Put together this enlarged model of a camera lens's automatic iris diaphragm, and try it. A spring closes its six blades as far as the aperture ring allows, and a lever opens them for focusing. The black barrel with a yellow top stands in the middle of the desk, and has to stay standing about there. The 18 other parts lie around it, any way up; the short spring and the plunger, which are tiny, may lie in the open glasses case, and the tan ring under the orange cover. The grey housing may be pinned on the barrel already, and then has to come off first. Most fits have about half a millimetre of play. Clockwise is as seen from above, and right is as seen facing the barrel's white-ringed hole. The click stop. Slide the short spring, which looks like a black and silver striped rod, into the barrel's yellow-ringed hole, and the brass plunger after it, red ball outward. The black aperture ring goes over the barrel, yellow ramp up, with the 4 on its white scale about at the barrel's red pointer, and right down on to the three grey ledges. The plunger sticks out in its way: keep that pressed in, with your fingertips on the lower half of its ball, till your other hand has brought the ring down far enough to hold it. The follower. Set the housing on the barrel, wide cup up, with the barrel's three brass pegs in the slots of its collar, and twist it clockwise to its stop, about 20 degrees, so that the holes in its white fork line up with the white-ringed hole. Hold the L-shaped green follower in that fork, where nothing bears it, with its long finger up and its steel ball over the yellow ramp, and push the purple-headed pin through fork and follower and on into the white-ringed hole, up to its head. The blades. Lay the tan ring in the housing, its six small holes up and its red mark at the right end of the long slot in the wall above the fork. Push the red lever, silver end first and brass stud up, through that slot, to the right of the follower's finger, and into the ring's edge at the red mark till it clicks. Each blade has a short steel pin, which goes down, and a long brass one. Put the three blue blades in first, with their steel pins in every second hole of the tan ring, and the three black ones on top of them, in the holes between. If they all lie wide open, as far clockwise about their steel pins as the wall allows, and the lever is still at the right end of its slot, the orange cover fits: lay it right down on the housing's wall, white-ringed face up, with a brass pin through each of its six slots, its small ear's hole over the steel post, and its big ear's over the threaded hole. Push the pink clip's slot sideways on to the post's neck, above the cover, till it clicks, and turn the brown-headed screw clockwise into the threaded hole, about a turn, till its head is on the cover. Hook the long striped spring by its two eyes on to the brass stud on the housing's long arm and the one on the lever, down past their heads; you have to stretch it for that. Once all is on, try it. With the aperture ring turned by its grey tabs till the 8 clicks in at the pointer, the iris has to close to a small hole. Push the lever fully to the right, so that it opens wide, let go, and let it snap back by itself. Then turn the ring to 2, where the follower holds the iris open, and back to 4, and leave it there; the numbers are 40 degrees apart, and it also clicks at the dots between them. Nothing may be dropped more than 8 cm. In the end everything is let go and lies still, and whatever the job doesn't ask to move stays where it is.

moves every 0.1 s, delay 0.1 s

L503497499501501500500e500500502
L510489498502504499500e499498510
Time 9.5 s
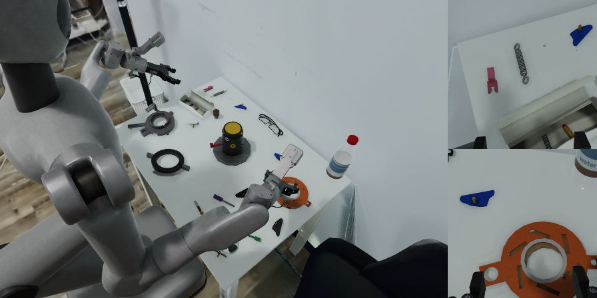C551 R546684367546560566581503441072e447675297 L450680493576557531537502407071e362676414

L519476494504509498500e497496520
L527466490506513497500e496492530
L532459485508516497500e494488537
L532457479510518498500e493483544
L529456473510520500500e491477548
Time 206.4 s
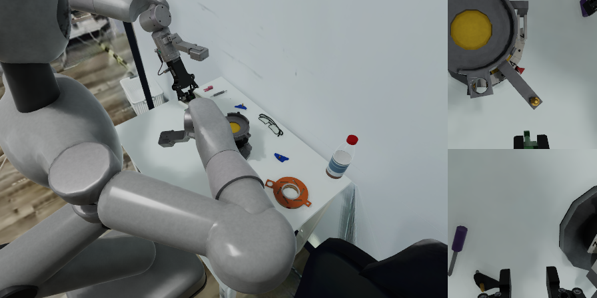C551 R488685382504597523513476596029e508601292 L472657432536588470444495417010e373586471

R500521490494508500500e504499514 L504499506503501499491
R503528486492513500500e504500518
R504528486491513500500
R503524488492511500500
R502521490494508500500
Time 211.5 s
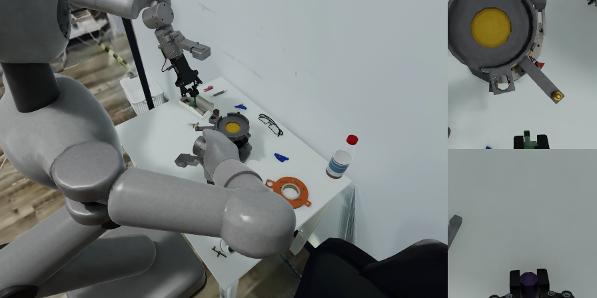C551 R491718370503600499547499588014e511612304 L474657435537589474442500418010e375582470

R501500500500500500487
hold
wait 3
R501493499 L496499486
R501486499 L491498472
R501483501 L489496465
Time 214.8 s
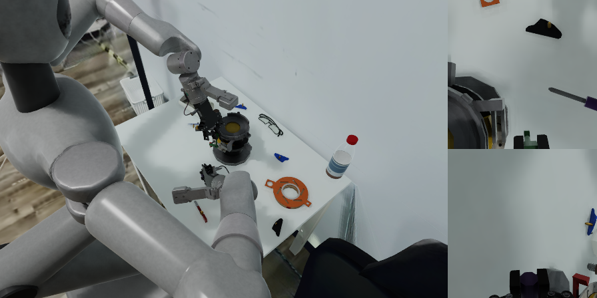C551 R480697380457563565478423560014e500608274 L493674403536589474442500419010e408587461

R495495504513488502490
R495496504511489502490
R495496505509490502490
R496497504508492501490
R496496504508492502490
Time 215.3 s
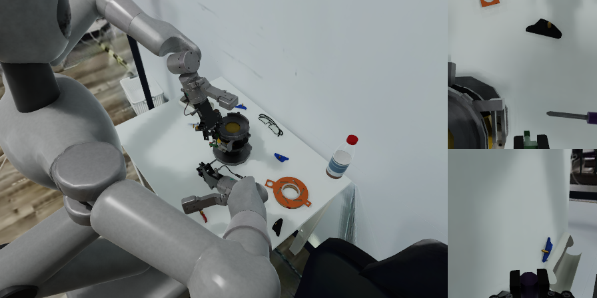C551 R477694382442547566471412537014e503611279 L493674403536589474442500419010e408587461

R496496503508492502490
R496497504508492501490
R498499503505496501490
R500500502
hold
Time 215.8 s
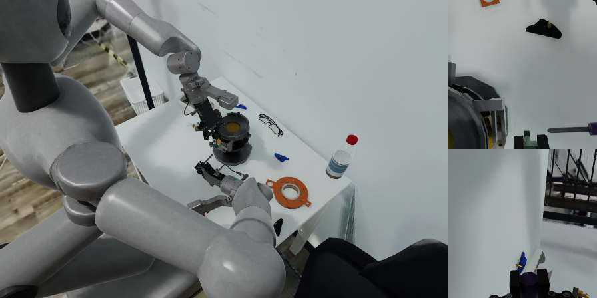C551 R476693383434538565469408523014e505613284 L493674403536589474442500419010e408587461

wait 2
L503500504
L506500508
L507500509
L506500507
L505500505
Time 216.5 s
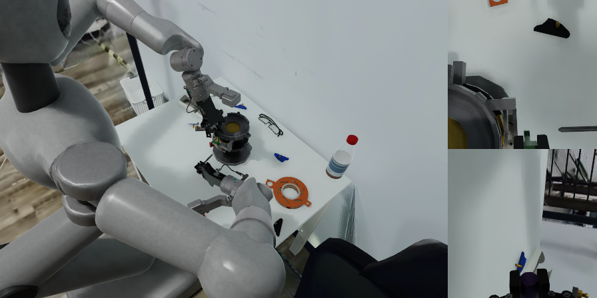C551 R476693383434537565469407522014e505613284 L496674406536589474442499419010e408587461

L503500503
L502501503
L503501503
L504500504
L504500504
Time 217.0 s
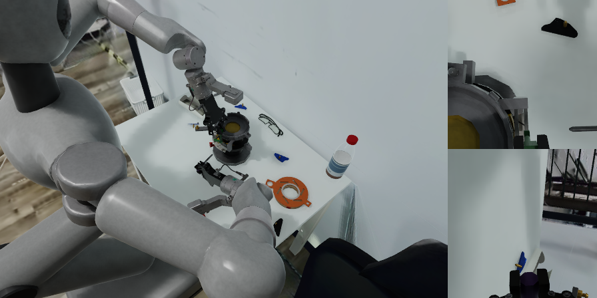C551 R476693383434537565469407522014e505613284 L497674408536589474442499418010e408587461

L502500502
hold
hold
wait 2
R503500505 L500502499500501499491
R506500511499499500490 L499504499499501498491
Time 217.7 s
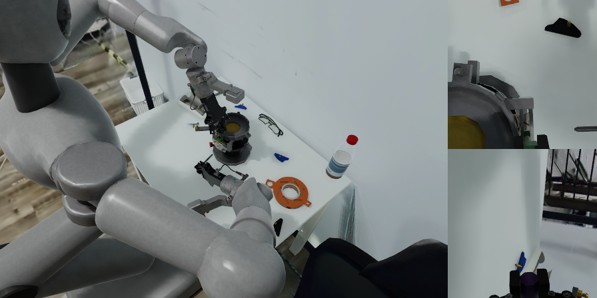C551 R476693384434538565470407522014e505613285 L498674409537589474442500419010e409587461

R507499513 L498503499
R508499512 L498501501
R506500509
R505499507
R504499506500499500490
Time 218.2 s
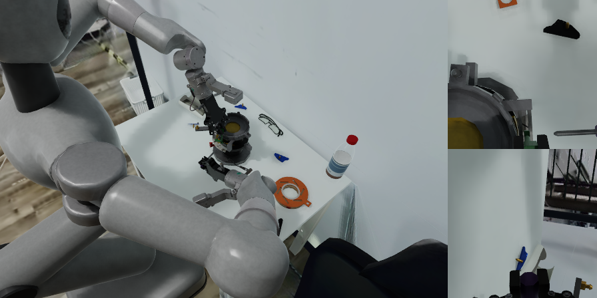C551 R479693389433538564469408523014e507614290 L498675409537589472441500419010e408588461

R504499507
R504499507
R504498506
R504498506
R503499504
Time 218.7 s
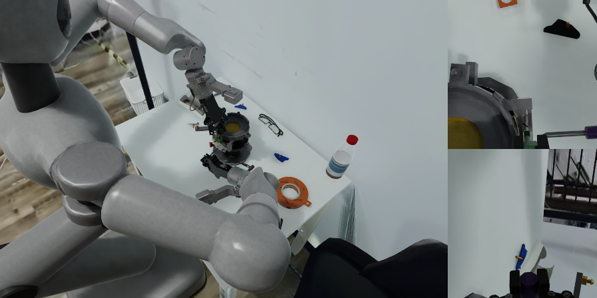C551 R481693391432538563469408523014e508614293 L498675409537589472441500419010e408588462

R502499502
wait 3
L500501500
L501502500
L501503500
L500504500
L500504499
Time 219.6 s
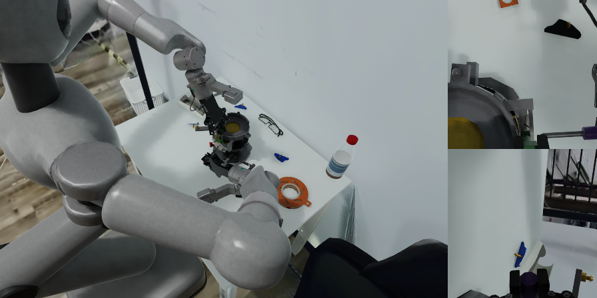C551 R481693392432538563469408523014e508614293 L498675409538588472441500419010e408588462

L500504499
L500503500
L500502500
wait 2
L500504499
L500506500501500500491
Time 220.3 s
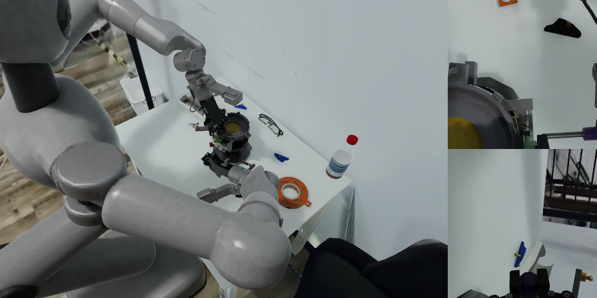C551 R482693392432538563469408523014e508614294 L498677409538588472441500419010e408589462

L500506500
L500506500501500501491
L501504500
hold
hold
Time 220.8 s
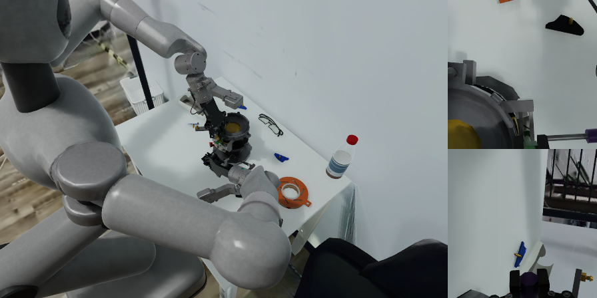C551 R482693392432538563469408523014e508614294 L498679409537589474441500419010e409590461

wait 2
R501500500 L499500500
R502500501 L499501501499499499491
R503500502
R503500502
R502500503
R502500503
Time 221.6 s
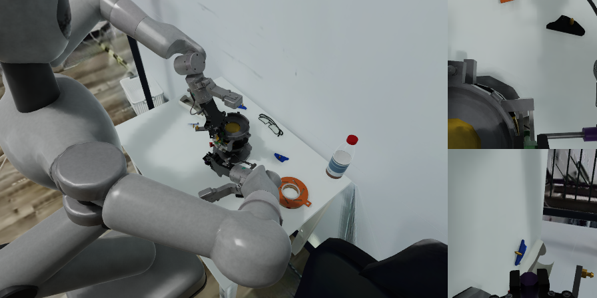C551 R483693393432538563469408523014e508614294 L498679409538589473442500419010e409590462

R501500503
R502500502
R502500502
R502500503
R502500503
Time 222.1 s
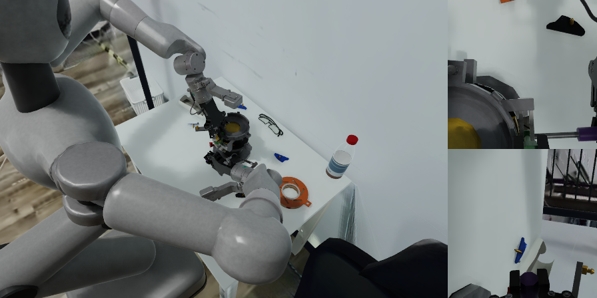C551 R483693394432538563469408523014e509615296 L498679409538589473442500419010e409590462

R502500503
R502500504
R503500504
R502500502
hold
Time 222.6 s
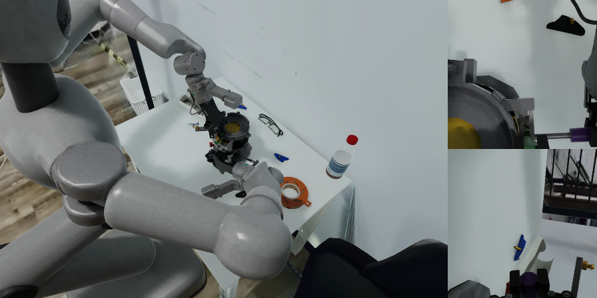C551 R485692395432538563469408523014e509615297 L498679409538589473442500419010e409590462

hold
hold
L500499499500500500514
L500499499500500500508
L500499500500501499505
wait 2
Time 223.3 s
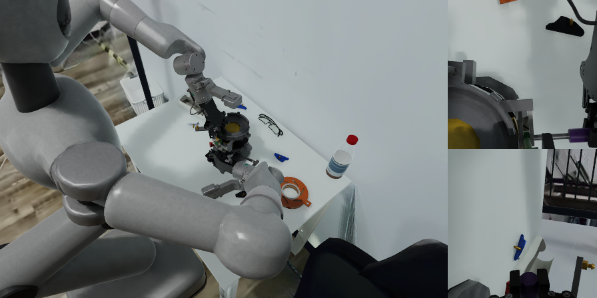C551 R485692396432538563469408523014e509615297 L498679409538588473442500419018e408590462

hold
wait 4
R502500504 L497494502
R504500507 L494488504
R504500508 L493482506
R503500506 L494480505
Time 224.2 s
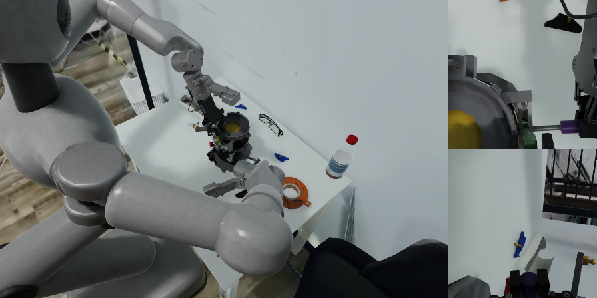C551 R486692397433538563469408523014e509615299 L496676410538589473441500419018e406589463

R503500505 L496481504
R502500503 L498487501
R502500505500499500490 L500493499
R503500506 L500496498
R503500506 L501497499
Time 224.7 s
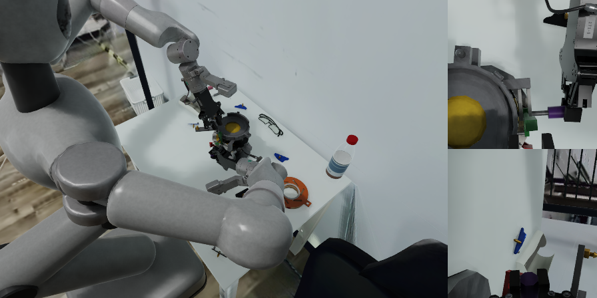C551 R488692399432538563469408523014e510616301 L493671412538589473441501419018e403585464

R502500504 L501497499
R501500503 L502497499
R501500503 L502497499
R502500504 L502498499
R502500505 L502498499
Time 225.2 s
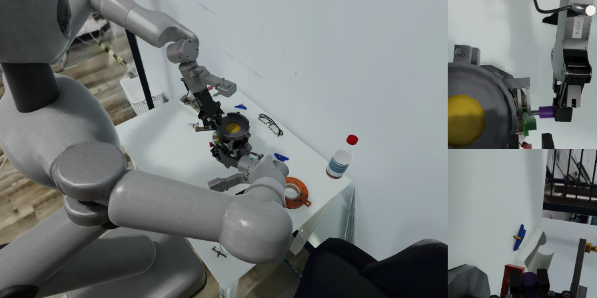C551 R489692401432538563469408523014e510616304 L493671412538589473441500419018e402585464

R502500506 L502498499
R503500506 L502498499
R501500504 L502498499
L501498498
hold
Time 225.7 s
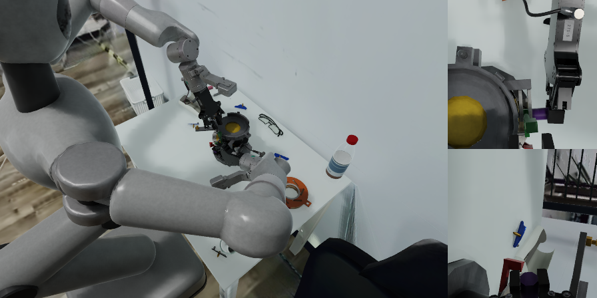C551 R490692403432539562469408523014e510616306 L494670412538588473441501419018e402585464

hold
hold
R500500501501500500514
R500500500501500500507
hold
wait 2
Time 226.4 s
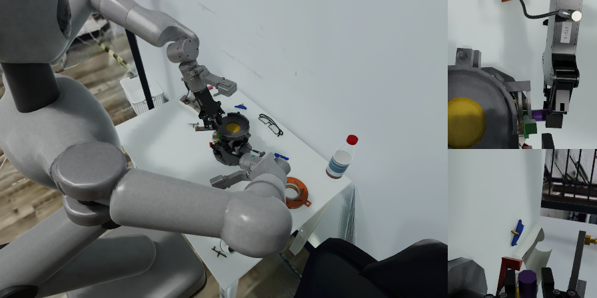C551 R490692403432538563469408522021e510616305 L494670412538588473441501419018e402585464

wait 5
R507496493
R515492486
R527492482499502498530
R532493481498503496530
R527494485498503497520
R529500490496504496505
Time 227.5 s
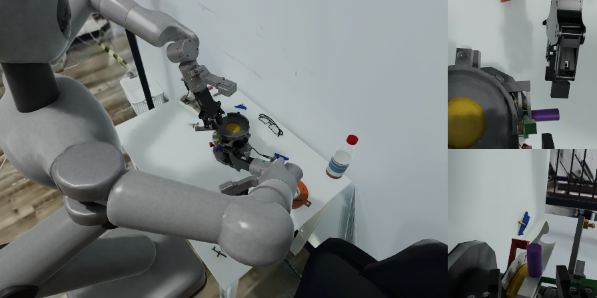C551 R499690396434540563467409524047e510614301 L494670412538588473441501419018e403585464

R534506490494506493500
R537508490493507492500
R536508489493507492500
R536508489492506492500
R536507489492506493500e501490503
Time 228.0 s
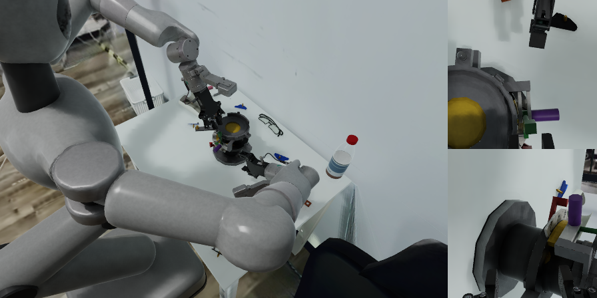C551 R515693390445555563461416538050e510611299 L494670412538588473441501419018e403585464

R536507490493507493500
R535508490492507492500
R532506491492506493500
R532506489491506493500
R534507488490507493500
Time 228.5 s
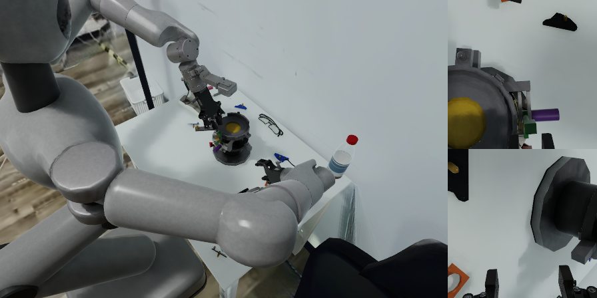C551 R532698384460570560457428555050e510608300 L494670412538588473441501419018e403585464

R527505491492506494500
R527505490492506494500
R531506487489507493500
R524503491492505495500
R521502492492506495500
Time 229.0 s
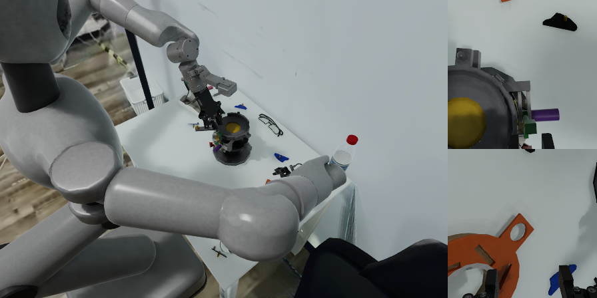C551 R547702377475583551458444571050e511606301 L494670412538588473441501419018e403585464

R526506487488508494500
R518502492492505496500
R515500494491505496500
R518502489488507495500
R514500494492504496500
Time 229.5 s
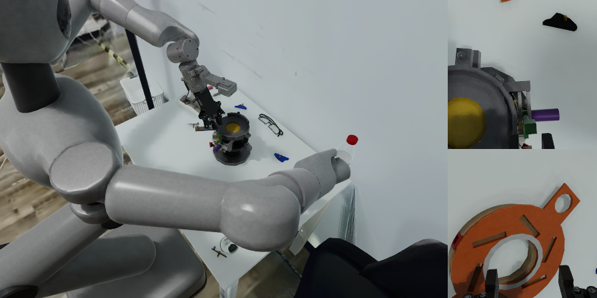C551 R556705371487592537464461585050e511604304 L494670412538588473441501419018e403585464

R511500494492504496500
R511500492490506496500
R508499494491505497500e500501504
R506498495491504497500e500502504
R503499495491506498500
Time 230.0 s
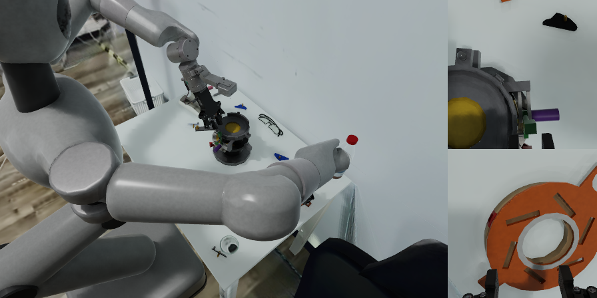C551 R561705366496598521471478593050e511602307 L494670412538588473441501419018e403585464

R502499496491505498500
R501498500495502498500
R499498501494502499500
R496498499491505499500
R496497501490505498500e500502509
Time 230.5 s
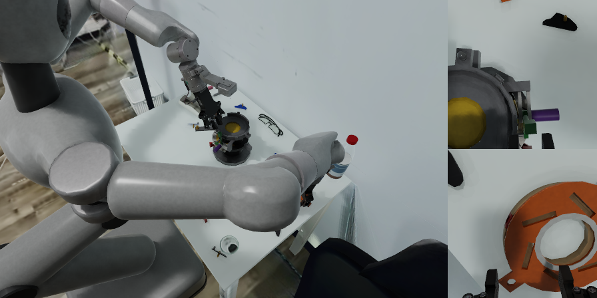C551 R561705364499600508479492597050e512602310 L494670412538588473441501419018e403585464

R496497501494502499500e500505503
R496500504
hold
hold
hold
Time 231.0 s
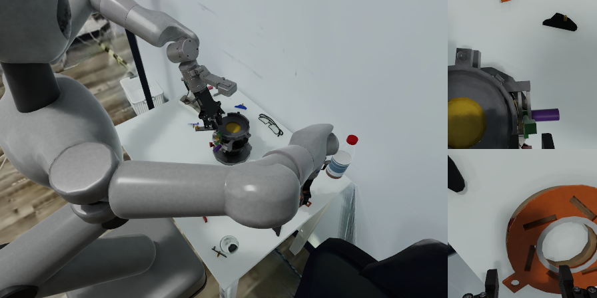C551 R560705364500600501482499598050e512602313 L494670412538588473441501419018e403585464

hold
R501509500499500500495
R501517500499500500495
R499516501
R499513500
R500511500
R499511500
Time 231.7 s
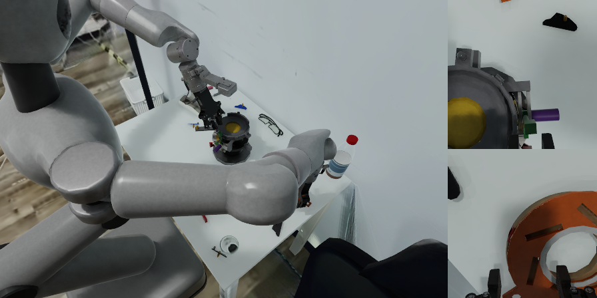C551 R561711364500600500482500598046e512606315 L494670412538588473441501419018e403585464

R499509500
R500506500
R500505501500500500494
R500506501500500500494
R500507501
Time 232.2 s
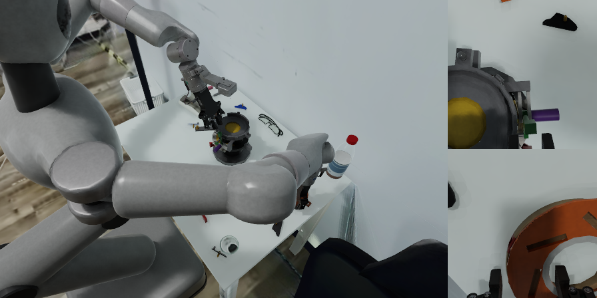C551 R560714364500600500482500598043e512608316 L494670412538588473441501419018e403585464

R500505500
R500503500
R500503501
R500502501
hold
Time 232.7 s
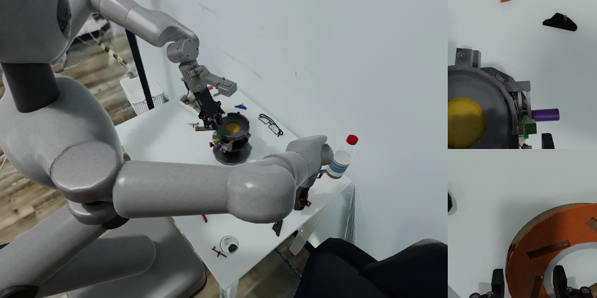C551 R560716364500600500482500598040e512609317 L494670412538588473441501419018e403585464

hold
hold
R501500500500500500460
R501500500500500500460
R500500500500500500465
R499500500500500500465
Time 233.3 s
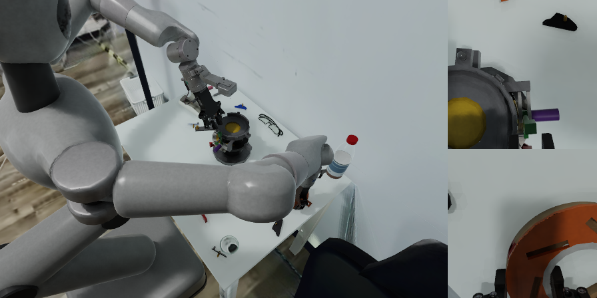C551 R561716364500600500483500598036e512609317 L494670412538588473441501419018e403585464

R499500500500500500465
hold
hold
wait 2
R500491499
R500482500
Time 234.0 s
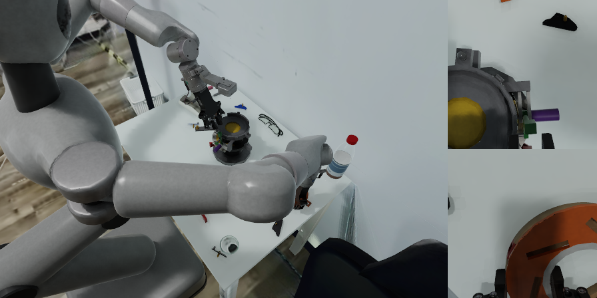C551 R560716364500600500482500598036e512608316 L494670412538588473441501419018e403585464

R494473496
R487469491
R480477485501499500490
R475486482
R472492480
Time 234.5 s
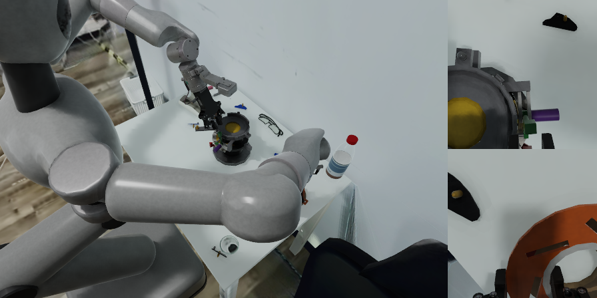C551 R553706359500600500481500598036e511601305 L494670412538588473441501419018e403585464

R473495481501499500490e492499463
R472499481e491503464
R471502481
R471505481500499500490
R473507481
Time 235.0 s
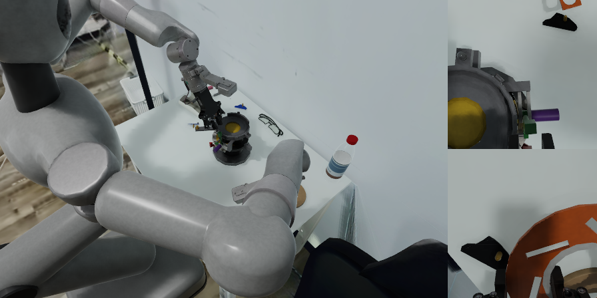C551 R538706349500600500480500598036e507600288 L494670412538588473441501419018e403585464

R474508482
R484505489
R488505492
R489507492
R488508491e494508489
